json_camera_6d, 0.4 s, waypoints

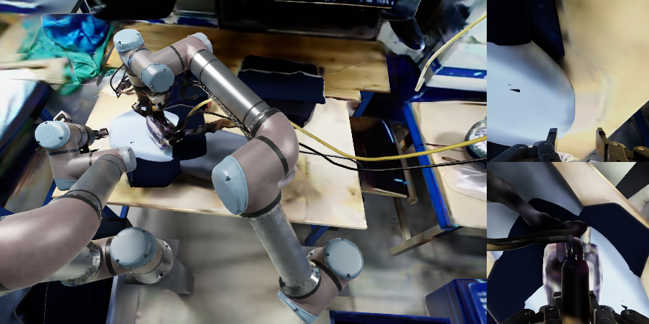R -315 -171 1012, -1 52 86, -78 53 -33, 31. L -550 -95 1042, -13 -8 99, -96 27 -10, 46. Camera 1041, 2 -51 -86
{"right": {"position": [-0.315, -0.171, 1.012], "rotation": [0.628, 0.671, -0.395, -0.778, 0.533, -0.332], "gripper": 0.031}, "left": {"position": [-0.550, -0.095, 1.042], "rotation": [0.263, 0.959, 0.109, -0.957, 0.273, -0.100], "gripper": 0.046}}

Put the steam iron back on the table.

{"right": {"position": [-0.314, -0.179, 0.997], "rotation": [0.628, 0.675, -0.389, -0.778, 0.533, -0.332], "gripper": 0.000}, "left": {"position": [-0.550, -0.095, 1.042], "rotation": [0.262, 0.959, 0.109, -0.957, 0.273, -0.100], "gripper": 0.046}}
